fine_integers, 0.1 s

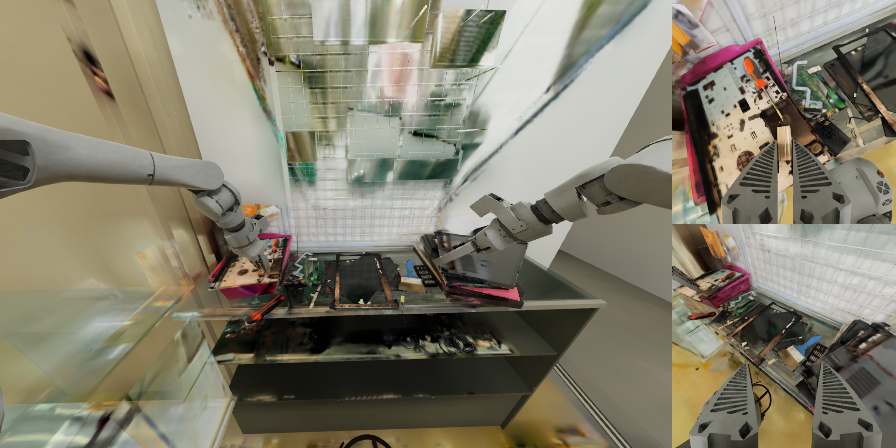R 554 -318 231, 50 40 -77, 61 -79 -1, 119. L 629 312 133, 39 -1 -92, -36 -92 -14, 24. Base. Camera 52 26 572, 91 1 -41, 0 -100 -2
55351,-31810,23060,-26097,-8881,-9437,11900,62911,31187,13279,-29604,5909,-6031,2353,0,0,0

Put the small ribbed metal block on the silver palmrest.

55345,-31809,23064,-26093,-8891,-9450,11890,62766,31189,13055,-29610,5936,-6070,4269,0,0,0
